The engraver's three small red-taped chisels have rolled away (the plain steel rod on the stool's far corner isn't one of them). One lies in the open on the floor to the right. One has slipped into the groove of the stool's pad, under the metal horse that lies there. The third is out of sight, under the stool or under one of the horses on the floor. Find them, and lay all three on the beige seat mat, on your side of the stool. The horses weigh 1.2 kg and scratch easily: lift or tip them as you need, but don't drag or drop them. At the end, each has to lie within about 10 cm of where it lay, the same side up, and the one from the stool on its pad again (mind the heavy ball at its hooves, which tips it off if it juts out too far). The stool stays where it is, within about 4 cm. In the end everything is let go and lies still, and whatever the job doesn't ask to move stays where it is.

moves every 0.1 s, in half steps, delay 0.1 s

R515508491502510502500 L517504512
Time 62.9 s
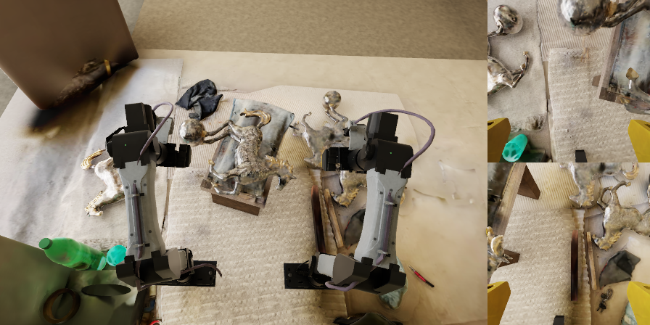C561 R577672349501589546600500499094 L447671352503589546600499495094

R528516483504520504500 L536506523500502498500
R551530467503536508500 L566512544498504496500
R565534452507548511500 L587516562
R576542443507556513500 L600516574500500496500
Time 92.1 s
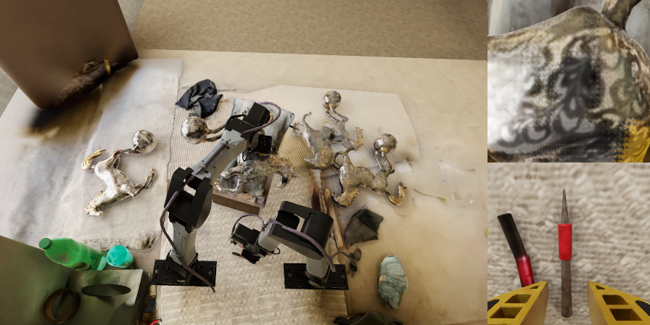C561 R512773305485599508552501585030 L511708386513589543599492485086

L488514479
L488516479
L488516479
L488514479
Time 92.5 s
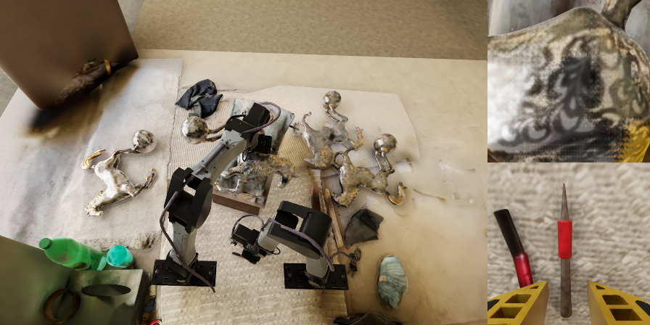C561 R512773305486599508552501586030 L511708386514589543599492485086

L488514479
L488514479
L488514479
L488514479
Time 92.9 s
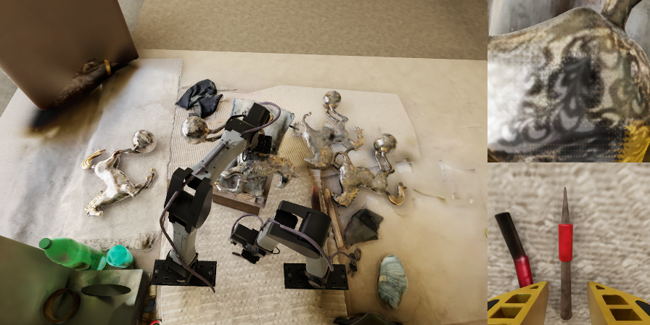C561 R511773305486599508551501586030 L511708386514589543599492485086

L490516481
L492516483494498501490
L491516485494498503490
L493516485494498503490
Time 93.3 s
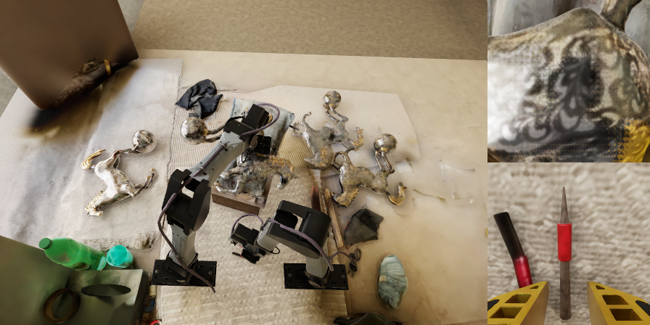C561 R511773305486599508551501586030 L510708386514588545599492485086

L493516485494498503490
L493516485494498503490
L493516485494498503490
L493516485494498503490
L493516487494498503490
L495514489494500503490
L497514492496500504490
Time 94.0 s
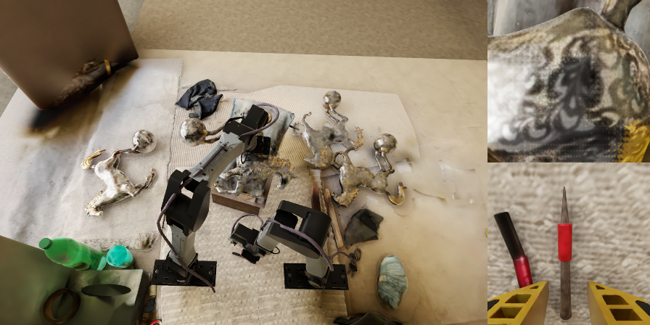C561 R511773305486599508551501586030 L510708385514589544599492486086

L497514492
L497514492496500504490
L497514492496500504490
L499514492496502504490
L499514492496502504490
L499514494496502504490
L499514494496502504490
L499514494496502504490
L499514494496502504490
R509478493500502498500 L497524488491502505490
R517454488500502496500 L496534482487502505490
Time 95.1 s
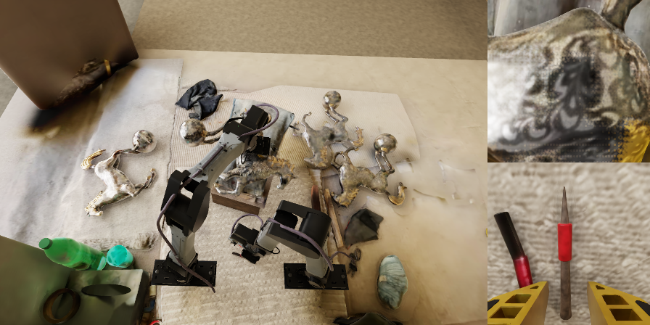C561 R512773305487599507551501586030 L509708385514589544599491487086

R540446498502504498500 L494542475483502506490
R559454512506508503500 L493552469479502508490
R590478521506516503500 L494550473479502506490
R604494528506520505500 L496548476481502506490
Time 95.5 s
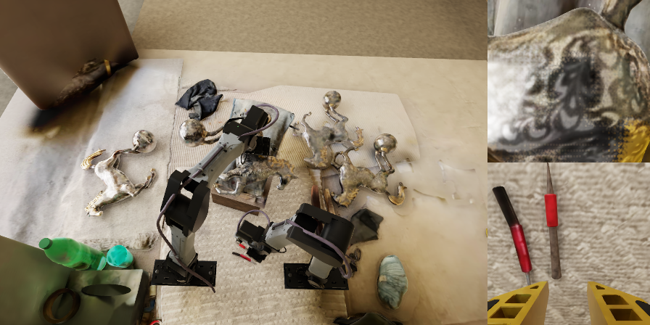C561 R520767305489599507556500583030 L509708384513589544599492487086

R607500520502518502500 L496548476481502506514
R603500512498514500500 L496548476481502506509
R589498510498520500500 L496526478484502504508
R577496513502526500500 L502504482484502502500
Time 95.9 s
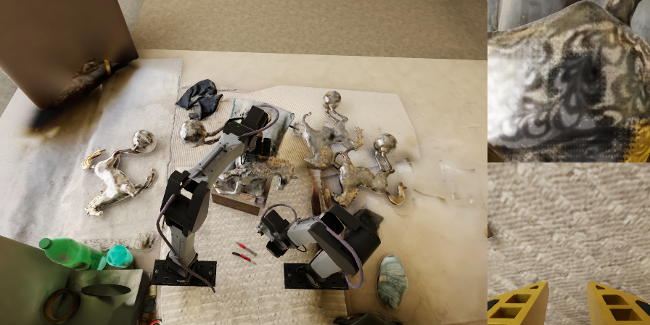C561 R538766309492599507570500572030 L509708384512589543599493487093

R566492520504540502500 L505472492492502499500
R566490520504550502500 L511444507501502494500
R563484532506554503500 L514422517509502491500
R560478544510556505500 L515410513511500489500
